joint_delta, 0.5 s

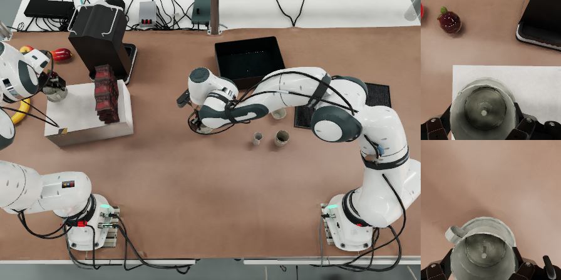R joints 40 42 20 -88 -18 128 16, 383 59 69, 0 -1 -100, 78 -63 1, 76. L joints 9 -8 11 -146 -3 152 14, 480 700 192, 24 3 -97, 15 -99 0, 76. Camera -191 18 1187, 40 1 -92, 0 -100 -1

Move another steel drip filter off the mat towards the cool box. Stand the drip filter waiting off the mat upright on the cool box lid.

R503522493489490532505460 L498538500492479545516460
